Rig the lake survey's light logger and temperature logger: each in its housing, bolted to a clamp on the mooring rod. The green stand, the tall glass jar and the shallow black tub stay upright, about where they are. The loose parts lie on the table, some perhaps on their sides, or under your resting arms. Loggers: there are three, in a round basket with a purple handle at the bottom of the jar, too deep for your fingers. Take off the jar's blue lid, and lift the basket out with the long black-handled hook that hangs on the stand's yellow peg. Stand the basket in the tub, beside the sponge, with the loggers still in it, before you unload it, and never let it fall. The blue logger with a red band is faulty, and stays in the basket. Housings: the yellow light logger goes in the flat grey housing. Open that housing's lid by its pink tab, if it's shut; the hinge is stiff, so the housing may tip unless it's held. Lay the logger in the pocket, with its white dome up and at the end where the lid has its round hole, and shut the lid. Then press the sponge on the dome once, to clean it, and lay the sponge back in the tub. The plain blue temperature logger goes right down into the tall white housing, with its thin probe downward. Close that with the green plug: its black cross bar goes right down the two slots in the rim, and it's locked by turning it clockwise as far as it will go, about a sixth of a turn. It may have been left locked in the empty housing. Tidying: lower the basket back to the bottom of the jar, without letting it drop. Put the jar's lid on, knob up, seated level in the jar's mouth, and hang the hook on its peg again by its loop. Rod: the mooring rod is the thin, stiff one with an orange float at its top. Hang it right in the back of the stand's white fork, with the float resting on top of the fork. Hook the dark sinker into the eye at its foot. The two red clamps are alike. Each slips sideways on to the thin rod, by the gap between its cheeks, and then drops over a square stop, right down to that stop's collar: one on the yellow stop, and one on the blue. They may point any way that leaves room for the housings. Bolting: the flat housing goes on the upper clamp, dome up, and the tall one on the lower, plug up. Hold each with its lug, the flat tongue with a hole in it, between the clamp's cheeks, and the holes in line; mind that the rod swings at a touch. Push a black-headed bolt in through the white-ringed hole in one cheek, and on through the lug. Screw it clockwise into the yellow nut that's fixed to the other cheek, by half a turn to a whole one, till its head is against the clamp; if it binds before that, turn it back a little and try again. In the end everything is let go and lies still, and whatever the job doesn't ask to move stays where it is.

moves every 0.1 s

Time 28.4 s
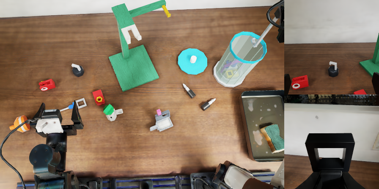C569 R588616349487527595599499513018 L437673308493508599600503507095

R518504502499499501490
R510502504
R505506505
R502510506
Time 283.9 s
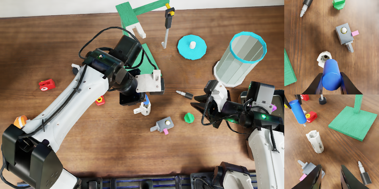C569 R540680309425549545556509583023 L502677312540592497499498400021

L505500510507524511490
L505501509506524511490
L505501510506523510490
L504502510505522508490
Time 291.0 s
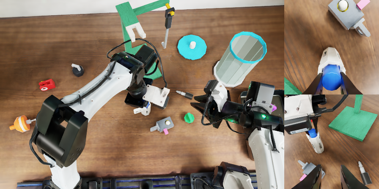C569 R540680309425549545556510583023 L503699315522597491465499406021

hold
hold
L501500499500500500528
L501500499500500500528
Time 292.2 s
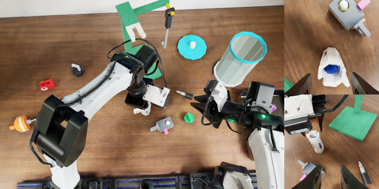C569 R540680309425549545556510583023 L503699315522597491465499406047

R500502500495501499532 L503496501
R499504499491503498532 L506492503502501499500
R501507500486506496515 L506486506504501501500
R502509500481507493500 L506480510506501502500
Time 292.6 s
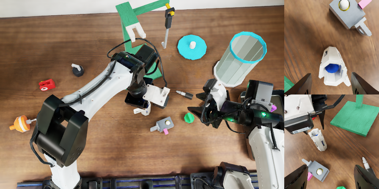C569 R540681308426554541558518580054 L503698316521597492465499406047

R504511501478509491500 L505475510507500504500
R505511502479510490500 L503475508507500506500
R506512501479511488500 L502475506506500507500
R506512501479511487500 L501475507506500507500
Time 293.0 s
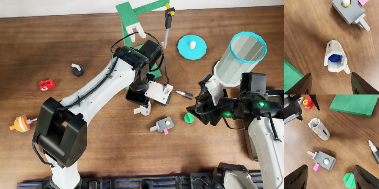C569 R540683307434568531565531570054 L502692317514599495465500406047

R507511502481511487500 L489476503506496505500
R507510502484510487500 L476478498506492502500
R507510501486509488500 L466476493505489501500
R506507501491507490500 L473474494505491499500
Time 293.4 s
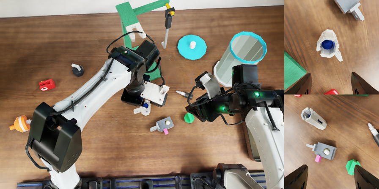C569 R541685307443579523573535559054 L496689315510600498471501404047

R507508501489507488500 L471479495507489498500
R506509500486508486500 L466488491508487497500
R507511501485509482500 L464491492508485497500
R508512501485511480500 L469487496509486497500
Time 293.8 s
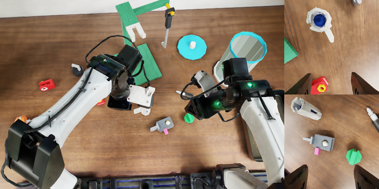C569 R541687306454588512580535549054 L486688312511599504483506402047

R510513501487511478500 L482487499507491497500
R511515501488512476500 L490489500505495498500
R512517501490511475500 L496491501504497499500
R512518502492511473500 L497491501503498499500
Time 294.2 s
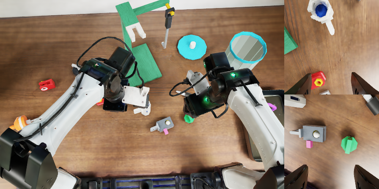C569 R541691305474597501589523539054 L483687311511599507488508401047

R513519502495511473500 L497490502503498499500
R513520503497510474500 L497490502503499498500
R513513503499508480500 L498490502503499499500
R512511504501506487500 L498493501
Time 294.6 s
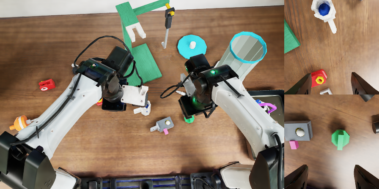C569 R543697304493600496595508531054 L483686312512599509489510401047

R509510505503503492500 L500496500
R507511503502501494500
R506514499500500495500
R506517496498500495500
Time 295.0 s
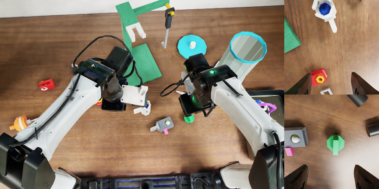C569 R543698306495600499595505530054 L483685312512599509490511401047

R506518494498500495500
R506518494498500495500
R506515494499500495500
R506513494499499495500 L501499501
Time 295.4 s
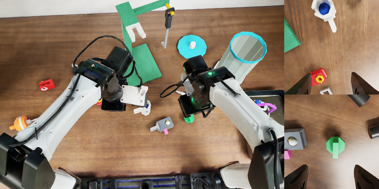C569 R543701306496600499596505529054 L482685312512599509490510401047

R506510494498499495500 L501499501
R506509494498499495500
R506509495499499495500
R506508495499499496500
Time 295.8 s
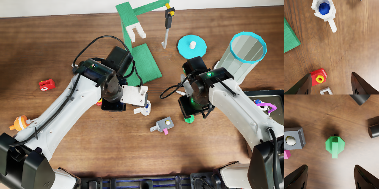C569 R543702306497600498596503529054 L482685312512599509490510401047

R505507496499500496500
R503504498
R502502499
hold
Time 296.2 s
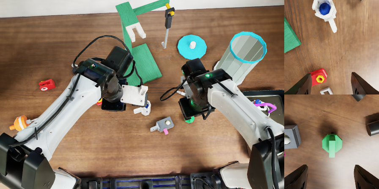C569 R545703305500600497596501530054 L483685312512599509490511401047

hold
hold
hold
R501507497
R502513495498501500500
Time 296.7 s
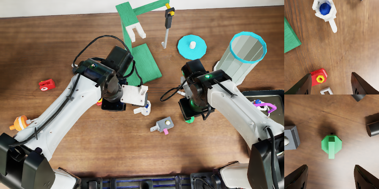C569 R545704305500600498596500529054 L483685312512599509490511401047

R502517494
R501518498499501500500
R501519498
R501517498
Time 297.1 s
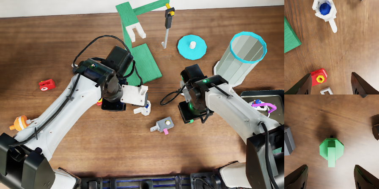C569 R545711304500600497596500529054 L483685312512599510490511401047

R501515498
R501512500
R500510501500501500500
R500508502
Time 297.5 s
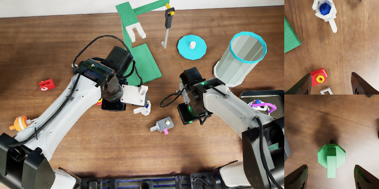C569 R545715304500600497596500529054 L483685312512599510490511401047

R500508503501501500500
R500508503
R500507502501500500500
R500504500
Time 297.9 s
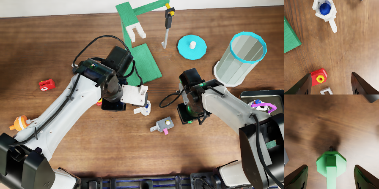C569 R545717305500600499596500528054 L483685312512599510490511401047

R501502500
hold
hold
R500500500500500500460
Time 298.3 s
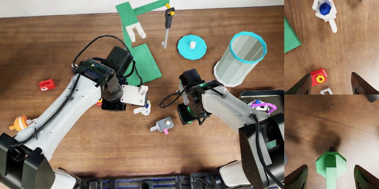C569 R545717305500600499596500528044 L483685312512599510490511401047

R500500500500500500460
R500500500500500500467
R500500500500500500485
R500500500500500500492
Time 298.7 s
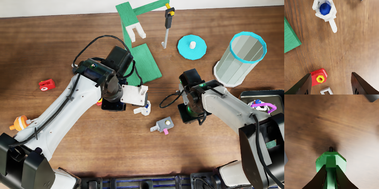C569 R545717305500600499596500528010 L483685312512599510490511401047

R500500500500500500492
R500500500500500500492
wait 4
L501503500500497495486
L502506500500494490486
L501511496499491485493
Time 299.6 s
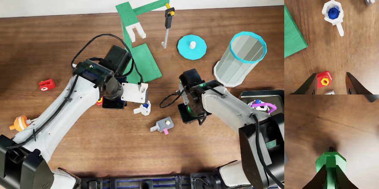C569 R545717305500600499596500528010 L484685314517597515493516401034

L500518490496489481500
R498494505502500501492 L501521488495489478500
R496487510504500502492 L503521486494489476500
R495477513506500503492 L504521485494490475500
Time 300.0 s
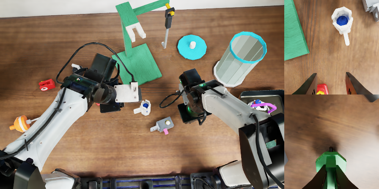C569 R545717305500600499596500528010 L483689315536591521510519402034

R494466517508500503492 L505521484494491475500
R493456518509500504492 L506521483493493474500
R494452516509500504492 L506522483493494473500
R485452513506499503492 L506521483493495474500
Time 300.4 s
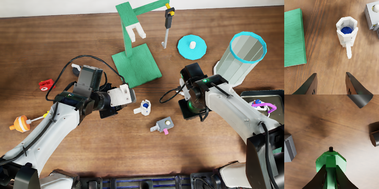C569 R544708307500600501596500528010 L484695315555578528524517404034

R476452512504498502492 L506520481493497475500
R474459512503498502492 L505516482493499480500
R473462511503499502492 L505516482494500480500
R472465506500500501492 L505517484495500480500
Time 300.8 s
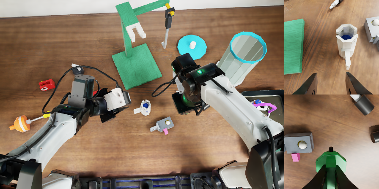C569 R537696308500600501595500532010 L485698315570564533530515406034

R471466506 L504521482493501481500
R467467509501501501492 L503525479491503481500
R464469509 L503526479491504481500
R465472509501502501492 L503525478491504482500
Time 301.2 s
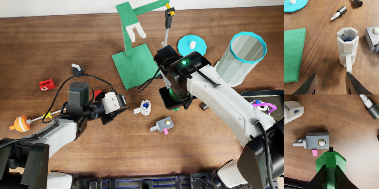C569 R526688309501600498594500534010 L486702315580549535533513406034

R463477510501503502492 L503523478491505484500
R461481512502504502492 L503521478491506485500
R457484512502504502492 L502520479491506486500
R459491510501504502492 L501517479491505490500
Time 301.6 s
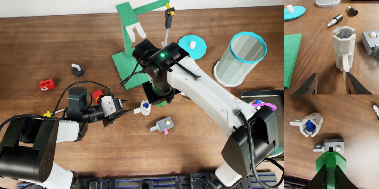C569 R514684312501600498594500533010 L487706314587537532531510405034

R464496510502505502492 L500513480490504494500
R471500508501505502492 L500509483492503496500
R476499507501505502492 L499508485493502497500
R483496506502504502492 L499509486493501498500
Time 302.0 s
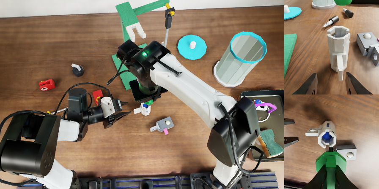C569 R506686314501600498595500530010 L487706312589536529529506405034

R489498504502502502492 L498509487494501498500
R493501503502501502492 L499508489495501498500
R495504504 L499504493497501499500
R498506501 L500502496
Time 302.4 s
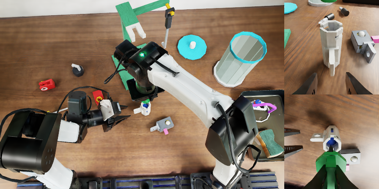C569 R503687315499600500596501529010 L487708310589536527529501404034

R500509499
R500509499
R500509499
R500506499
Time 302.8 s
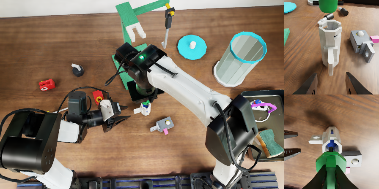C569 R504690315499600499596501529010 L487708309590536527528500404034

R500503499
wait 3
L503501499500501500500
L506502497500502500500
L511512495496502501500
L514519494493501501500
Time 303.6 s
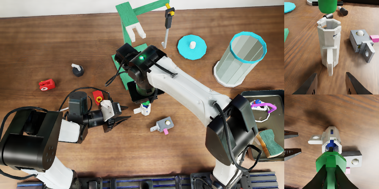C569 R504691315499600499596501528010 L488709309590536525527500404034

L515522493491500501500
L513514500495499501500
L511506506499498501500
L510501510502498501500
